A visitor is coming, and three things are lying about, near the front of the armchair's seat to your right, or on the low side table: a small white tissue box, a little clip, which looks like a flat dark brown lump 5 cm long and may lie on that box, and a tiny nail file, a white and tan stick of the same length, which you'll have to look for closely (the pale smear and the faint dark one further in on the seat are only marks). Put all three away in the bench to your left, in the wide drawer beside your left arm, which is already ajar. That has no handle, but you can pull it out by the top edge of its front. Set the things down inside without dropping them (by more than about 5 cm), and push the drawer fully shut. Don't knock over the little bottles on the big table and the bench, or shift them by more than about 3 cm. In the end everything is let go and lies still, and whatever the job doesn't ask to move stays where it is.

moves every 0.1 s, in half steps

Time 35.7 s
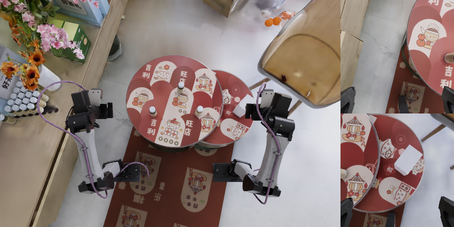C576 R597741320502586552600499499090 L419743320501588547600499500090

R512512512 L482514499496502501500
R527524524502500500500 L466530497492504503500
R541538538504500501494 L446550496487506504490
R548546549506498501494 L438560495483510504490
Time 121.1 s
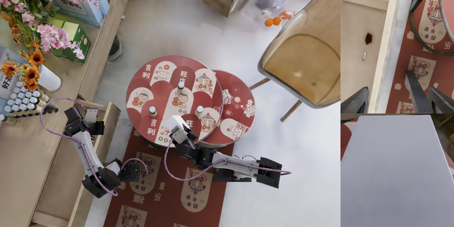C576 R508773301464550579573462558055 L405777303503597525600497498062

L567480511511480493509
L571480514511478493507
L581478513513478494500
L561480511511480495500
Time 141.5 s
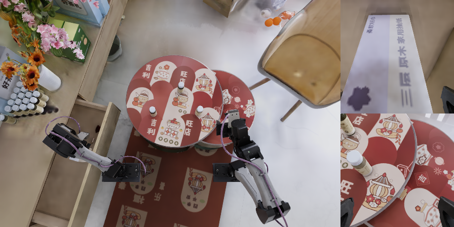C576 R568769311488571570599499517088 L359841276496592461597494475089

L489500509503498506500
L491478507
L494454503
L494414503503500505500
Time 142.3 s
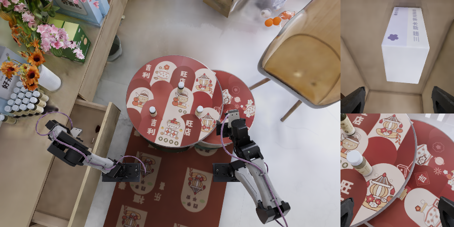C576 R568769311488571570599499517088 L356818279483594472596509475064

L574434516526508516480
L585468526522508513489
L583486540524506514484
L572488546528500518485
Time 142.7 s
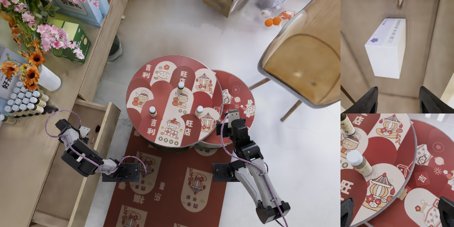C576 R568769311488571570599499517088 L371812282477596482594517470038

L570492548527498520492
L549494537524496517500
L549494539526494520483
L551496539527494520483
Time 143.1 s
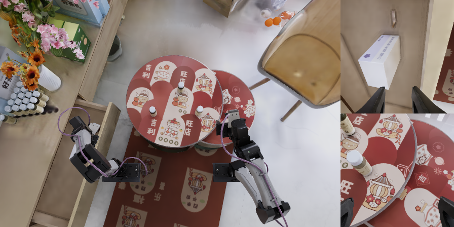C576 R568769311488571570599499517088 L382813287471595491592525469023

L565496543529496522490
L547494537526494520500
L541500536525490522482
L545506537529490522482
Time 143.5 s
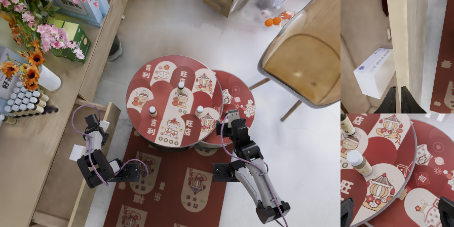C576 R568769311488571570599499517088 L394814293465594501589533469002

L557512540531492525495
L538504532527490520500
L512522528524486517500
L495546522520484513500
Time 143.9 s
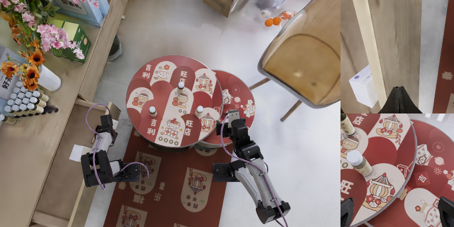C576 R568769311488571570599499517088 L402818296459591508587541472000

L496570514513490510500
L475560521513494508500
L448542537517496508500
L422516552521496509500
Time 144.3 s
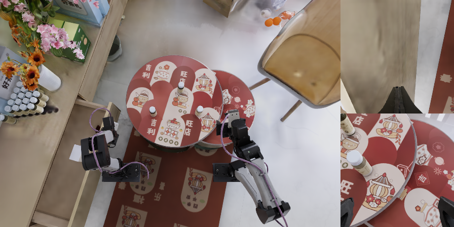C576 R568769311488571570599499517088 L399830295458591504588541475000

L412502552519502509500
L409490556517506508500
L403484559515508510500
L388478567516506516500
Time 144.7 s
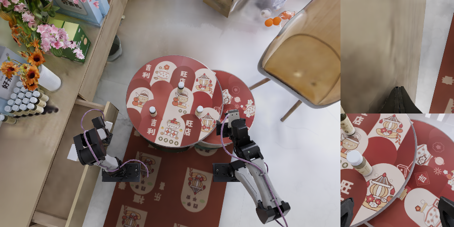C576 R568769311488571570599499517088 L390833296464593502590535475000

L377472572519506521500
L375472573519506521500
L375470573519506521500
L377470572519506521500
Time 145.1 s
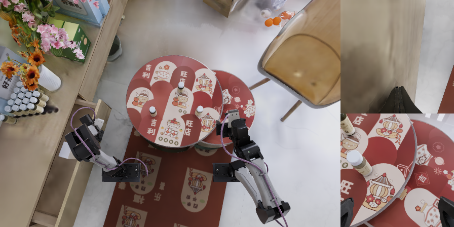C576 R568769311488571570599499517088 L377834300464593503590536476000

L377470568519506521500
L378472564518506519500
L378472562516506518500
L381472560516504518500
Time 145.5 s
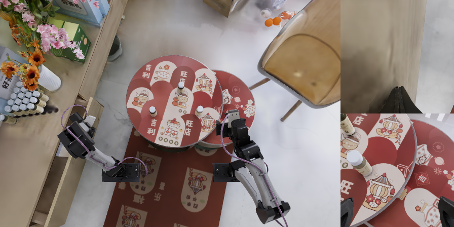C576 R568769311488571570599499517088 L363835305463593505590537476000

L383472556516504518500
L409472548514504518500
L423472542512504518500
L434474535510504516500
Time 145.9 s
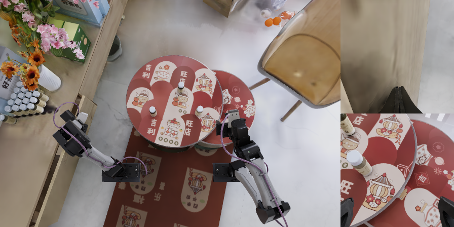C576 R568769311488571570599499517088 L352833310460591508588540477000

L440482526509502511500
L440486522507502509500
L449484519507502511500
L449482519507502511500
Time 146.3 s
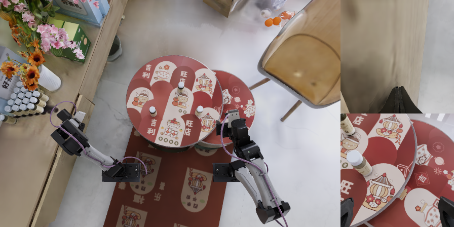C576 R568769311488571570599499517088 L348834312461592508589540476000

L449480519508500513500
L449480519508500513500
L451480519508500513500
L449478519508500513500
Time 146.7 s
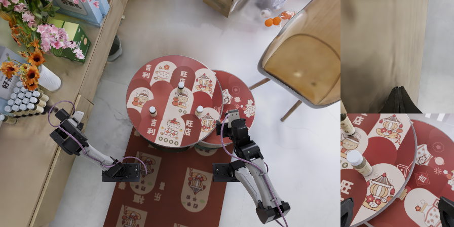C576 R568769311488571570599499517088 L346834312462592508589539476000

L449478519508500513500
L447478521508500513500
L449478519508500515500
L453478518508500515500
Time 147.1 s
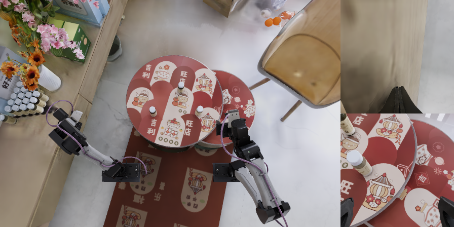C576 R568769311488571570599499517088 L344835313462592508589539476000

L459478517508500515500
L461478517508500513500
L461478517508500513500
L461478517508500513500
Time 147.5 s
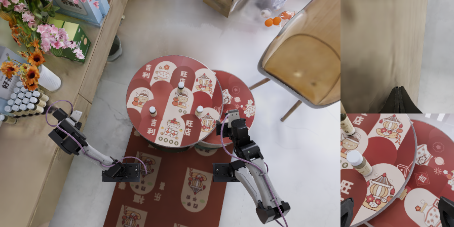C576 R568769311488571570599499517088 L343835313462592508589538475000

L464478515510500516500
L468478516508500513500
L472480514508500513500
L478482513507498511500
